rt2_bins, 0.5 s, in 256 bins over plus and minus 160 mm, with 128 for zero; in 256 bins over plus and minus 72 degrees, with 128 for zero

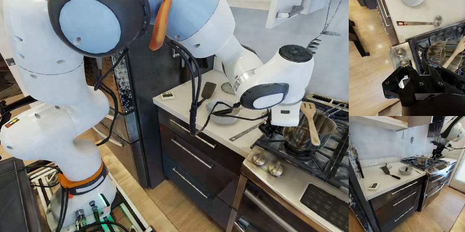R 571 -312 179, 36 6 -93, 91 -25 33, 38. Camera -34 -491 652, 51 62 -60, 76 -65 -3

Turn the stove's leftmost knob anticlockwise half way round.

0 113 135 72 155 142 47 145
